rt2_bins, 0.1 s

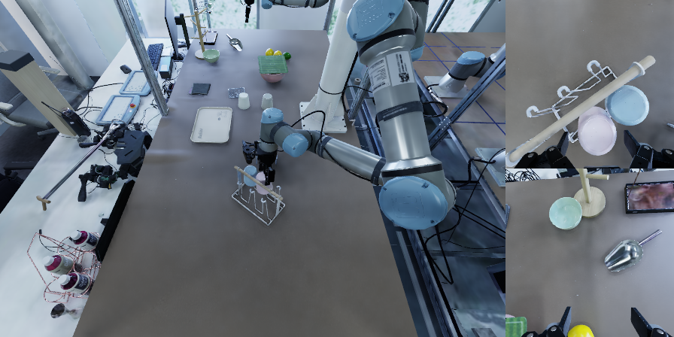R 496 -766 245, 15 7 -99, -3 -100 -7, 88. L 354 560 150, 7 19 -98, 30 -94 -16, 88. Camera 376 1125 1004, 3 -58 -81, -100 -4 -1

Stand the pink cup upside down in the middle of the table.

0 128 128 128 128 128 128 0 128 128 128 128 128 128 116
